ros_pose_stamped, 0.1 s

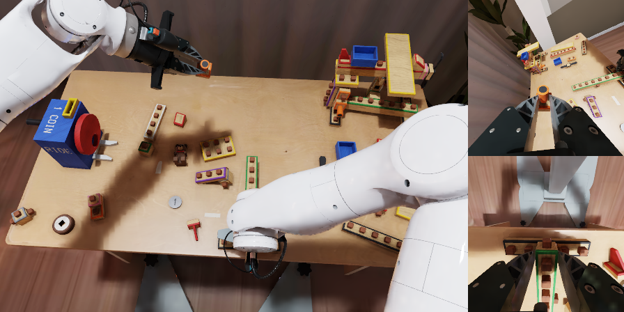R 285 -73 34, 9 1 -100, -2 100 1, 31. L 578 59 332, 24 -73 -64, -89 10 -44, 14. Camera 105 -46 829, 47 3 -88, 7 -100 0
right_pose: {position: {x: 0.2854, y: -0.0729, z: 0.0337}, orientation: {x: -0.011, y: 0.999, z: 0.004, w: 0.043}}
right_gripper: {position: 0.0312}
left_pose: {position: {x: 0.5781, y: 0.0586, z: 0.3325}, orientation: {x: 0.541, y: -0.728, z: 0.400, w: 0.133}}
left_gripper: {position: 0.0141}

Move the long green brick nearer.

right_pose: {position: {x: 0.2853, y: -0.0733, z: 0.0383}, orientation: {x: -0.012, y: 0.999, z: 0.004, w: 0.046}}
right_gripper: {position: 0.0000}
left_gripper: {position: 0.0000}
